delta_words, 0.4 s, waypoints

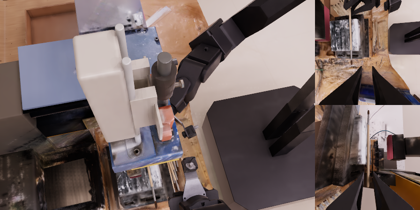R -41 759 277, -67 19 -72, -18 -98 -9, 21. L 58 718 111, -20 90 38, 97 13 21, 24. Camera 1019, 0 90 44, 100 0 0

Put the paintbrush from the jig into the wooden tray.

R right 0 tipaway 0 close 21 L right 0 tipaway 0 open 1
